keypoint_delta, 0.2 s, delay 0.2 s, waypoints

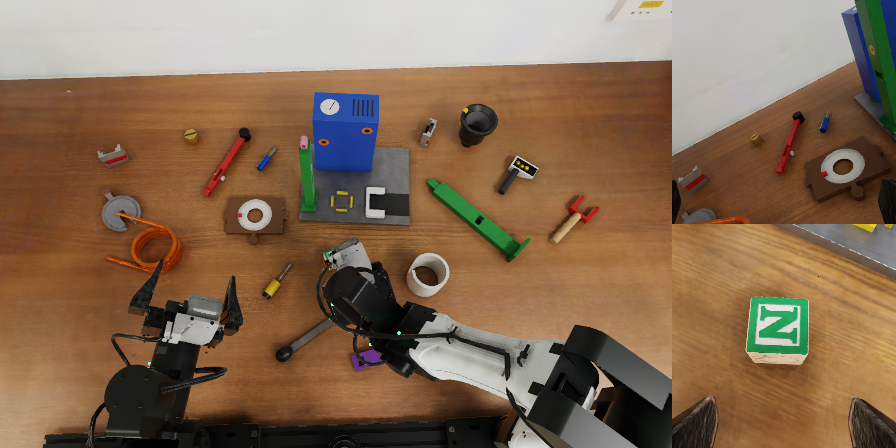R 24 748 199, -27 74 61, 91 -2 42, 61. L -198 610 163, 10 9 99, 90 42 -13, 100. Camera 787, 1 93 37, 100 -1 0

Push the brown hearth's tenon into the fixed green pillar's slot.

R493493507503495507495496502 L500500500
